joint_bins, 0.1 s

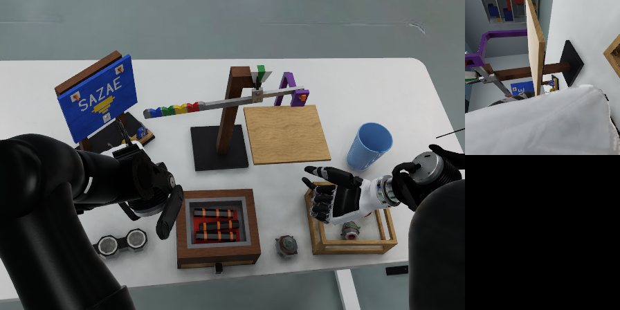R joints 97 -38 -28 99 88 -25 -9, 410 -70 106, 80 55 -23, -22 -9 -97, 23, tips -45 124 183, -47 169 202, -49 123 148, -68 130 137, -88 137 128. L joints -104 28 50 -97 14 30 30, 431 235 55, 9 -47 -88, 88 45 -16, 23, tips 36 113 189, 39 174 200, 43 125 148, 65 130 140, 85 134 133. Camera 21 201 850, 50 -15 -86, -7 -99 13

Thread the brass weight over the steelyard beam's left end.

128 128 128 128 128 128 128 76 128 128 128 128 128 128 128 128 128 128 128 128 128 128 128 123 137 131 124 132 124 123 0 128 128 128 128 128 128 128 128 128 128 128 128 128 128 128
